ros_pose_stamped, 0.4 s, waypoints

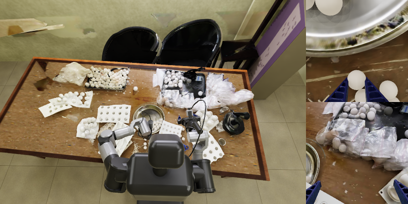R 442 -212 232, 82 13 -56, 17 -99 2, 103. L 312 112 26, 1 0 -100, -31 -95 0, 23. Camera -90 9 1426, 48 3 -88, 1 -100 -2
right_pose: {position: {x: 0.4416, y: -0.2123, z: 0.2321}, orientation: {x: -0.880, y: -0.078, z: -0.467, w: 0.032}}
right_gripper: {position: 0.1034}
left_pose: {position: {x: 0.3121, y: 0.1118, z: 0.0255}, orientation: {x: -0.988, y: 0.158, z: -0.003, w: 0.000}}
left_gripper: {position: 0.0235}

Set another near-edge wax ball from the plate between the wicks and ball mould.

left_pose: {position: {x: 0.3111, y: 0.1115, z: 0.0225}, orientation: {x: -0.988, y: 0.157, z: -0.003, w: 0.000}}
left_gripper: {position: 0.0385}
